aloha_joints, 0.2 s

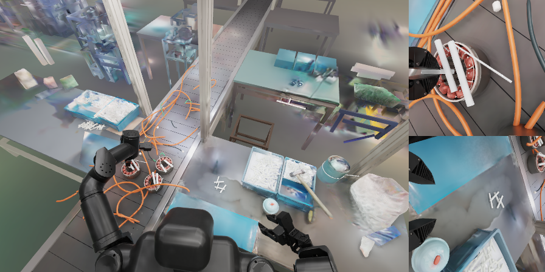R joints 76 -29 -72 -155 -44 37 46, 225 -336 155, 54 45 -71, 64 -77 0, 51. L joints 66 146 34 -68 36 43 -66, 527 460 92, -14 33 -93, -92 -39 0, 6. Camera -53 -64 1149, 62 4 -78, 7 -100 0
[1.151, 2.553, 0.599, -1.190, 0.621, 0.756, -1.147, 0.06, 1.325, -0.515, -1.256, -2.711, -0.769, 0.653, 0.811, 0.54]

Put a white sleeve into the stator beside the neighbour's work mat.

[1.221, 2.566, 0.621, -1.142, 0.633, 0.745, -1.114, 0.00, 1.325, -0.515, -1.256, -2.711, -0.769, 0.653, 0.811, 0.55]
